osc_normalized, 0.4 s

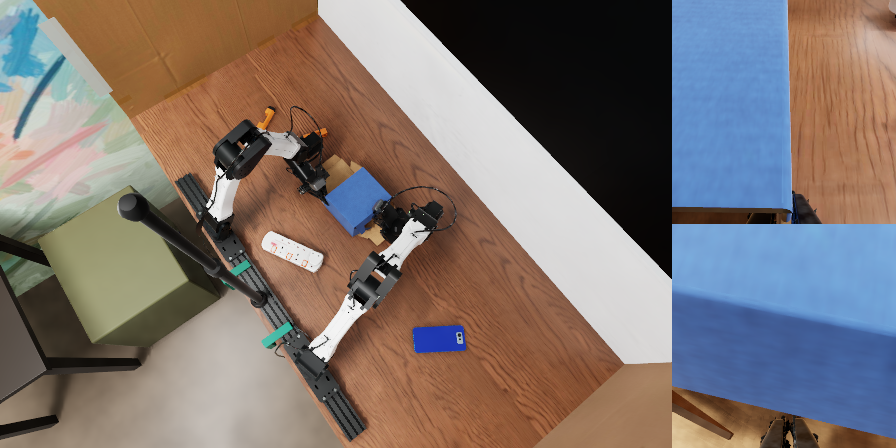R 430 -16 40, -22 69 -69, 95 31 1, 0. L 332 128 74, 7 -94 -33, -100 -8 -1, 2. Camera 56 -272 1349, 19 24 -95, 81 -59 1

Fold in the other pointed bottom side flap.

[-0.035, 0.002, -0.013, -0.006, 0.014, 0.002, 1.00, 0.000, 0.000, 0.000, 0.000, 0.000, 0.000, 1.00]
